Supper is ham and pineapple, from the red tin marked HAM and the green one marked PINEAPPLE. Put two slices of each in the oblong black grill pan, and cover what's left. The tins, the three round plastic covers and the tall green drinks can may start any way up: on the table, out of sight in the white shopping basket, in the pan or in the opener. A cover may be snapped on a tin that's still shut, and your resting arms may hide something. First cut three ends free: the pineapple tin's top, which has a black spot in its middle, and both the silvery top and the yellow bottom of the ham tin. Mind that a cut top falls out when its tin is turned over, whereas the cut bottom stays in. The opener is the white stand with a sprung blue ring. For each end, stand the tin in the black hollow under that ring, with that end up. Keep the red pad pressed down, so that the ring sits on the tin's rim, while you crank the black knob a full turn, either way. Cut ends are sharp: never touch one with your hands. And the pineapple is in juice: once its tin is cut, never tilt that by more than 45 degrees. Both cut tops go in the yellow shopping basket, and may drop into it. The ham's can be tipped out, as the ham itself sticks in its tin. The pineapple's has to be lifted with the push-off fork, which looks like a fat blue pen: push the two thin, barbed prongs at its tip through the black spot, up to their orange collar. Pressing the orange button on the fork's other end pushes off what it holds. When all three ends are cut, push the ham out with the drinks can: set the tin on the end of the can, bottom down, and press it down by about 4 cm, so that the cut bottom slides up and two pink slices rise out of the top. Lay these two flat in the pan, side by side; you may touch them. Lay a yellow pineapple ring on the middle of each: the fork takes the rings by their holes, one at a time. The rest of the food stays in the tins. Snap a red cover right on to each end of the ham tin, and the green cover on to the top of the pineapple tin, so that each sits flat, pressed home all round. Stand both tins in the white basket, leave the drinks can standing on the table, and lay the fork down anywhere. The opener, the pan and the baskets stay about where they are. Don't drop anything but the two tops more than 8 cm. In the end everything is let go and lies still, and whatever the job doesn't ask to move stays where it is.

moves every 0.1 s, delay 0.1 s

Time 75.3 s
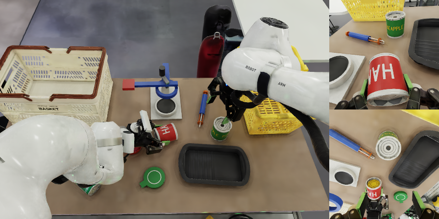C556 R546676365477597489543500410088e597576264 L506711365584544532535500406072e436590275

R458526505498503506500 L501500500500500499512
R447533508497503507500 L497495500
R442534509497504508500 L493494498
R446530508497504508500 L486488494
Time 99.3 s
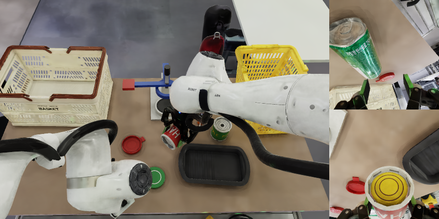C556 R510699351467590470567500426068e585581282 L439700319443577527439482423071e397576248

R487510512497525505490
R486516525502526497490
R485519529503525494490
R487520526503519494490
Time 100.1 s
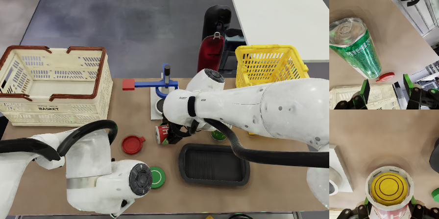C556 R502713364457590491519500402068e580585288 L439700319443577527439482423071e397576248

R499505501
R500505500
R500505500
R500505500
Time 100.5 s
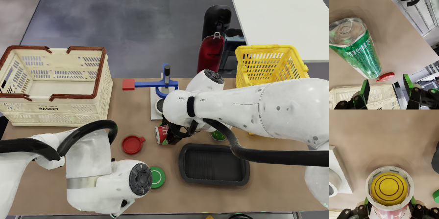C556 R502713364457590492519500402068e579586289 L439700319443577527439482423071e397576248

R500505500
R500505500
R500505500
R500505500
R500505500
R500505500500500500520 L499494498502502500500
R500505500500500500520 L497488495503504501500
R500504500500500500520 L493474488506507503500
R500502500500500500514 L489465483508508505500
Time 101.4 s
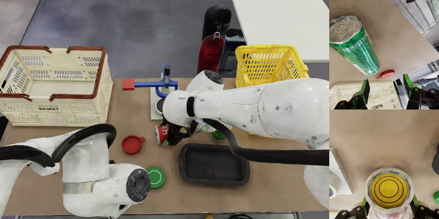C556 R502714364457590492518500402079e579586289 L439697318443576532436484425071e393577244

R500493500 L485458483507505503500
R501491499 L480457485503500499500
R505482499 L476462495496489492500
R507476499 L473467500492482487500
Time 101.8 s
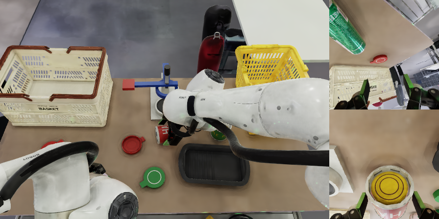C556 R502712365456590492518500402088e580585288 L432680312443572540434489426071e376582230

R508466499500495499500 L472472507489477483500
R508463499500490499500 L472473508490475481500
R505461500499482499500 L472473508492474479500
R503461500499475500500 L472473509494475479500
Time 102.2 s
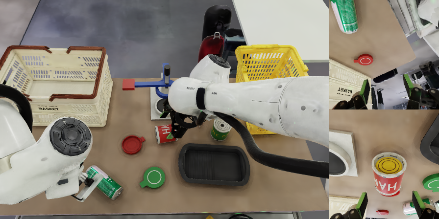C556 R504698364458590488530501404088e584582283 L420668314456589512461494408071e366588221

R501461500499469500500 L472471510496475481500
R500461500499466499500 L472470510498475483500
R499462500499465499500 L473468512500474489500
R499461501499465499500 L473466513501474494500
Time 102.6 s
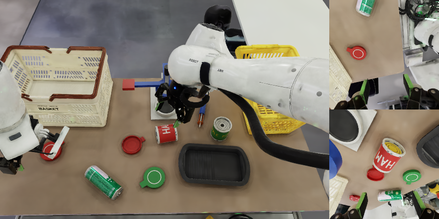C556 R504681364468590470570501428088e584583286 L407655319480598499498498400071e365592214

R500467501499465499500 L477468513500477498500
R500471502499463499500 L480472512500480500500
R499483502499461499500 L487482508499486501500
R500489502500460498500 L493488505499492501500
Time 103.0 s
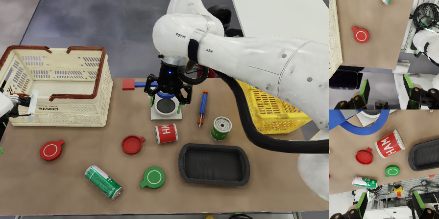C556 R504668363489590457597501476088e579589294 L397643323484599495530500405071e371590214

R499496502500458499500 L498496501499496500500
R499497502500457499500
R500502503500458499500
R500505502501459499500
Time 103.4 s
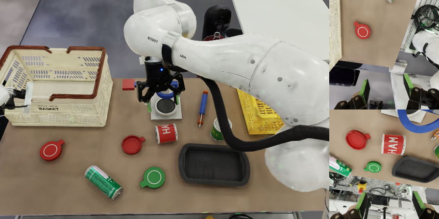C556 R503666363516590459592501539088e570598302 L395641324484598494535500406071e372589215

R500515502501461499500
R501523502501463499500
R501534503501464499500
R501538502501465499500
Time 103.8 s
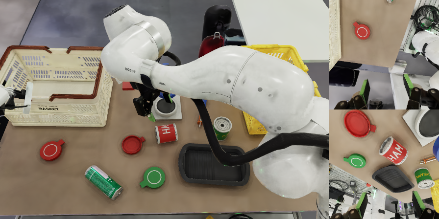C556 R502674363536590475554501584088e564601301 L395641324484599494535500406071e372589215

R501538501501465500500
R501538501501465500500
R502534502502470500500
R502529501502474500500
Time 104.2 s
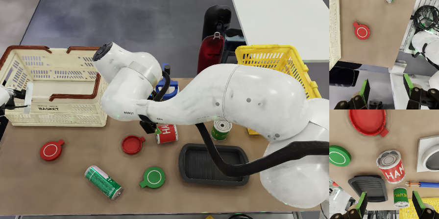C556 R501690364544590497505501600088e564598297 L396641324484599494535500406071e372589215

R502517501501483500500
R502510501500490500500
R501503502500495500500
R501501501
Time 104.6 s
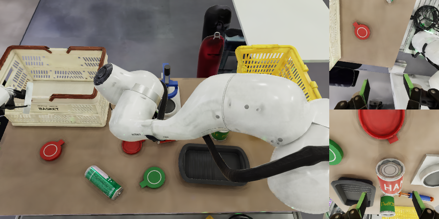C556 R501697364543590507482501598088e566596295 L396641324484599494535500406071e372589215

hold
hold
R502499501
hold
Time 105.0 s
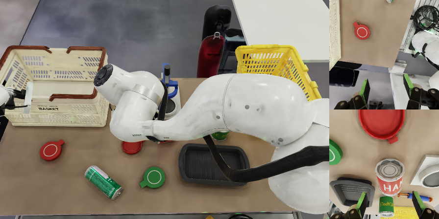C556 R502697364543590508481501598088e566595295 L396641324484599494535500406071e372589215

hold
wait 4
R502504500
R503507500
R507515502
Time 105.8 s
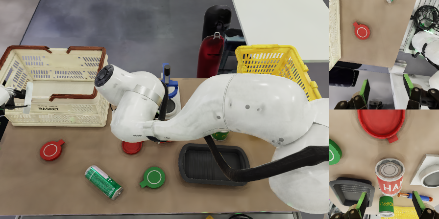C556 R502698364543590508481500598088e566595295 L396641324484599494535500406071e372589215

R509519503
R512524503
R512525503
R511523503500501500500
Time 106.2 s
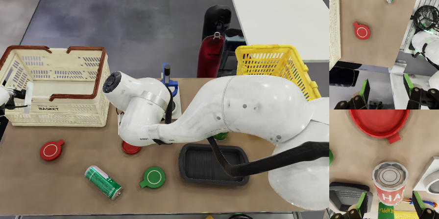C556 R507706365543590508481500598088e567596297 L396641324484599494535500406071e372589215

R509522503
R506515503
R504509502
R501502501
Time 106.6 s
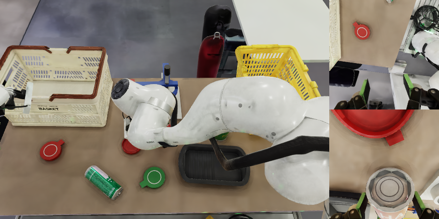C556 R510713366543590507482501598088e567597298 L396641324484599494535500406071e372589215

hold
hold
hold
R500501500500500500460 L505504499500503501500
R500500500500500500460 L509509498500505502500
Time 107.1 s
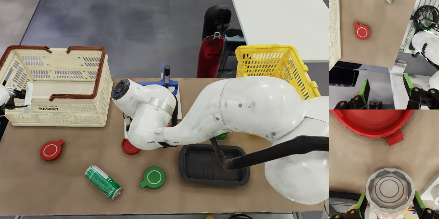C556 R510714366543590507482500598086e567597298 L396641324484599494535499406071e372589216

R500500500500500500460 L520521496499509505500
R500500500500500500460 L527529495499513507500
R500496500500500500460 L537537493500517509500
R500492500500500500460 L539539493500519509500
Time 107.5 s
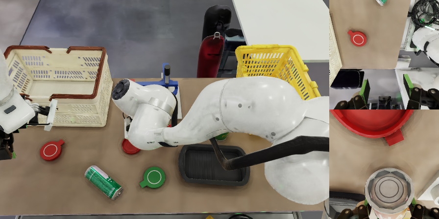C556 R510714366543590508482500598068e567597298 L405650322476597494519499402071e372588218

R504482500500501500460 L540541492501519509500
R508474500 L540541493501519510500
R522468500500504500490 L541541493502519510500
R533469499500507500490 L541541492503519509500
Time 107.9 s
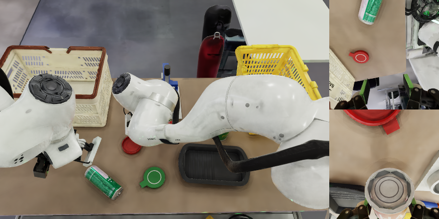C556 R513706367544590507484500599068e569594295 L423667319462592503490499401071e374584225

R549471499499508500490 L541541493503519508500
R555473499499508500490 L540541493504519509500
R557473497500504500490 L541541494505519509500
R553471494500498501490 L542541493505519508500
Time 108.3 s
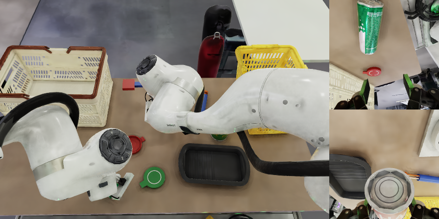C556 R533695368545589502495500600068e579585287 L441684316453586519461499408071e384579236

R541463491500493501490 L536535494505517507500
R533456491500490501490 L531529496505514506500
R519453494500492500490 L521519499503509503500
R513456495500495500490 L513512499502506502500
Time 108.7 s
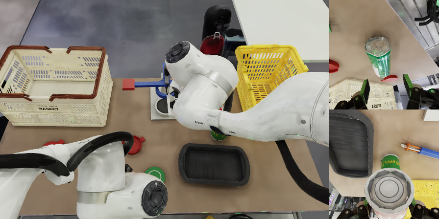C556 R549678366543590507485500599068e589578273 L455698313451580535441500419071e398576247

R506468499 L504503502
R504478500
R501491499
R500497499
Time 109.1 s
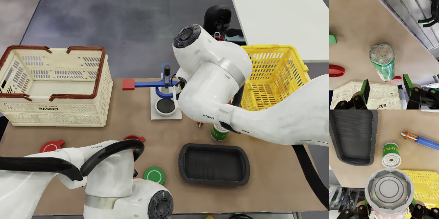C556 R552667366543590508482499598068e592576266 L458700314451579538438500421071e402576249

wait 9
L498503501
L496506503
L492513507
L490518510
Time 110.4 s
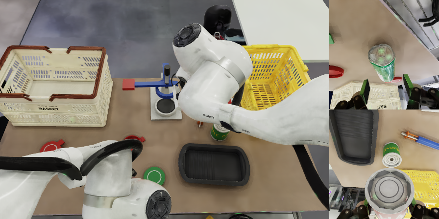C556 R552666365543590508482500598068e592576266 L456702315451578538438500422071e402576250

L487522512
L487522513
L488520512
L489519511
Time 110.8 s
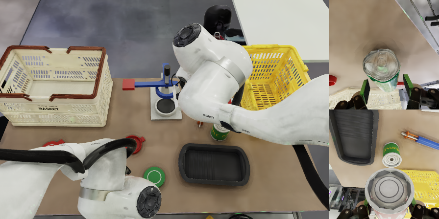C556 R552666365543590508482500598068e592576266 L450710319451579538438499422071e405576254

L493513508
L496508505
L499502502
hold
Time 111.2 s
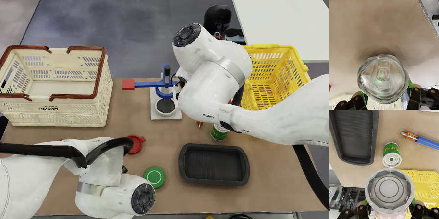C556 R552666365543590508482500598068e592576266 L448715322451579538438500422071e407577257

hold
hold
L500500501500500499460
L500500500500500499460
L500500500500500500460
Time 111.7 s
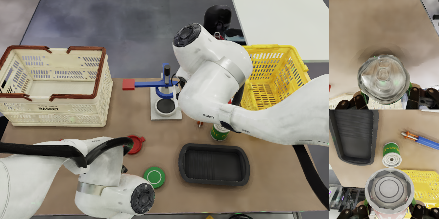C556 R552666365543590508482500598068e592576266 L448715322452579538438500422063e407577257

L500500500500500500460
L500495500500500500460
L500491500500500500460
L502482504499500499460
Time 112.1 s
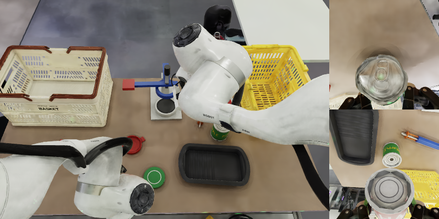C556 R552666365543590508482500598068e592576266 L448715322452579538438500422054e406577256

L503476507498499498490
L508477521494498494490
L513481531491498491490
L518489545487497486490
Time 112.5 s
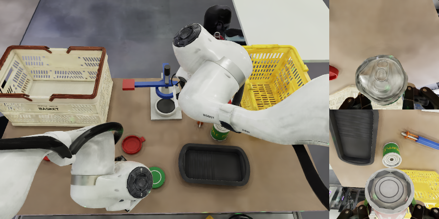C556 R552666365543590508482500598068e592576266 L450706328457584534439501421054e402576254

L521494550486497483490
L516495547485499481490
L509494541484502481490
L495490526483507481490
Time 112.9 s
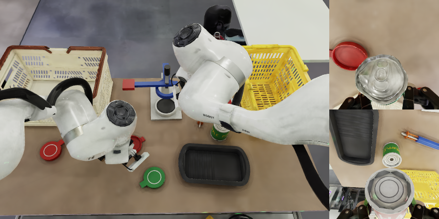C556 R552666365543590508482500598068e592576266 L455703347479597515442500419054e402577261

L486489518483510480490
L476488506482510480490
L471486501480510479490
L474487493479502479490
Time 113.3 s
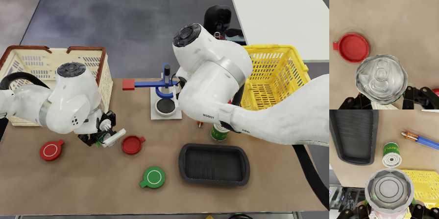C556 R552666365543590508482500598068e592576266 L447700353508599492432499427054e398577263

L478490489480494478490
L485496481482484478490
L488498477484476477490
L490500474487474477490
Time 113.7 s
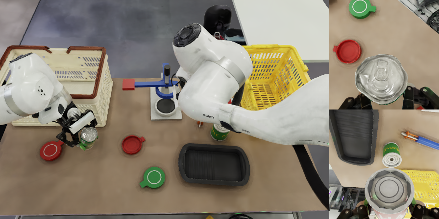C556 R552666365543590508482500598068e592576266 L438697347542586470444499417054e393577264

L491499474490475477490
L494503482494481482490
L496507488497486487490
L500511496499492494490
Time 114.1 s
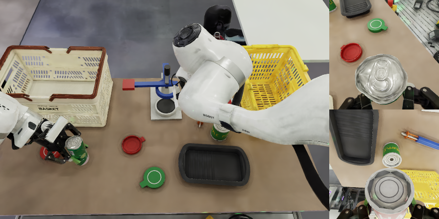C556 R552666365543590508482500598068e592576266 L434698337573565480474499404054e387577259

L500512500500497497490
L501508502
L502504503
L501499502
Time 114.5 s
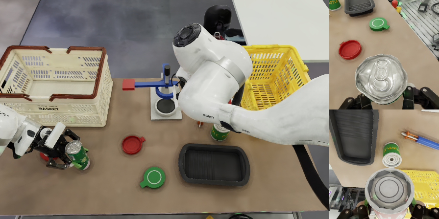C556 R552666365543590508482500598068e592576266 L434703336576562482478499402054e388577262

L500499502
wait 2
L501498501
L501498501
hold
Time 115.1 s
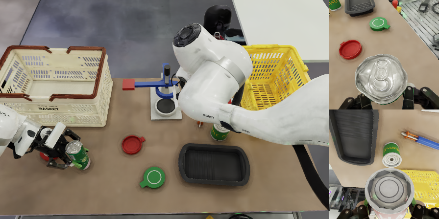C556 R552666365543590508482500598068e592576266 L434703336576562483478499402054e388577262

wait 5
L500501500
L500503500
L500506500
L500508500
L500507501
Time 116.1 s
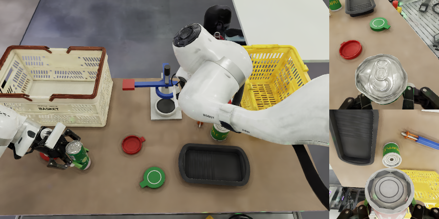C556 R552666365543590508482500598068e592576266 L434704336577562483478500402054e388577263

L500505501
L500502501
hold
hold
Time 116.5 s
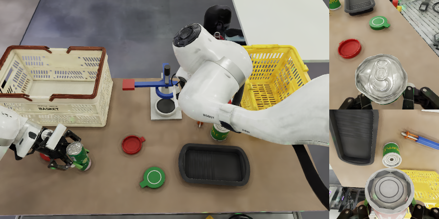C556 R552666365543590508482500598068e591576266 L434705336577562483478500402054e389577265

hold
R494500499499503501490 L500501501500500500519
R488500498499506502490 L500501501500500500519
R478500497500514504490 L499501501500500500519
R472500497500520506490 L499501500500500500512
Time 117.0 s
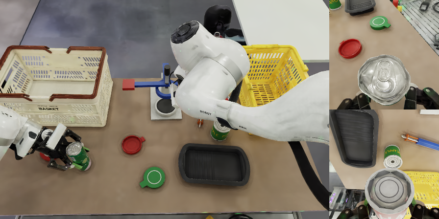C556 R549666365541591504490500599068e591577268 L434705336577562483478500402064e389577265

R470499498500527509490 L497498500
R471498501502533511490 L495495501
R476498503504537512490 L487487502
R479498504506538512490 L482481503
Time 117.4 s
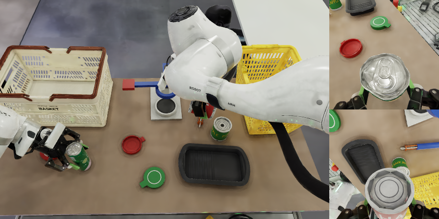C556 R537666364527596491533499594068e588578274 L433704337577562483478500402073e388577263

R480498505508538511490 L479473505500500502500
R480498504509538510490 L480469505501500504500
R480498502511538508490 L486461506502501509500
R481499504512539507490 L492456505503501513500
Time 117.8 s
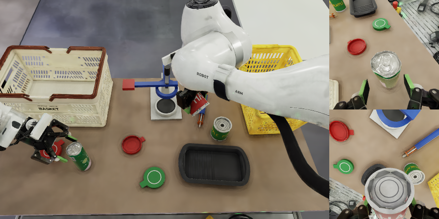C556 R528664366505600493580500560068e590577272 L425692339575565484478501402073e383577254

R482503505515535505490 L500449508504502519500
R482507506517531504490 L504448508505502521500
R484519508521522503490 L511454514505504520500
R486528511524515502490 L515463520505505517500
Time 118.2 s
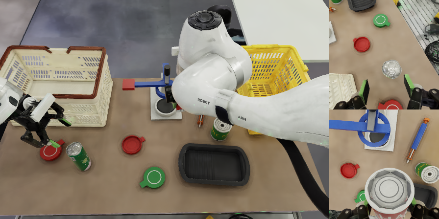C556 R520665368498599515599500515068e591576265 L426671343555582486475501403073e380579240

R489536512527508501490 L524480533503507514500
R490537513527502500490 L532488540503509511500
R492532512523501500490 L538496547502511508500
R493527512519501501490 L539497549503512507500
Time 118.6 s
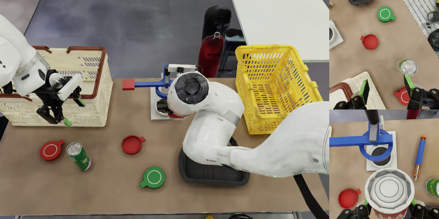C556 R515679372498587549600499505068e590576264 L437663357537592486463500407073e388577251

R492522511518500501490 L539497549503513506500
R492522509517500500490 L540498549503512506500
R491526510519500500490 L539497548503512506500
R489527511521500501490 L538498549503512505500
